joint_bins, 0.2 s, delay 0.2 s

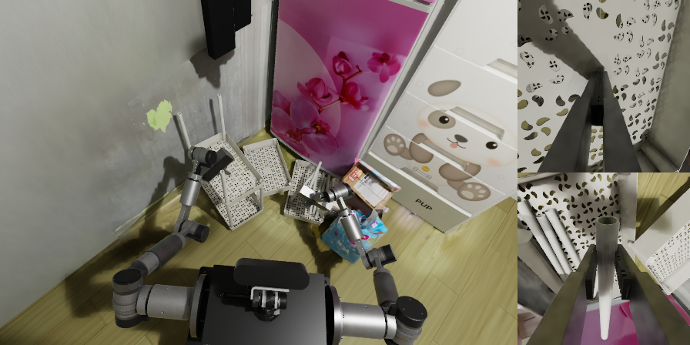R joints 148 -83 -127 -56 34 80 -131, 572 -178 168, 39 16 -91, 33 89 30, 14. L joints -137 -106 96 -70 -8 97 -56, 609 204 295, 28 -33 -90, 57 -69 44, 0. Camera -90 32 1486, 52 2 -86, 8 -100 3

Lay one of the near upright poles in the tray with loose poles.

126 124 121 143 125 113 121 0 128 128 128 128 128 128 128 0
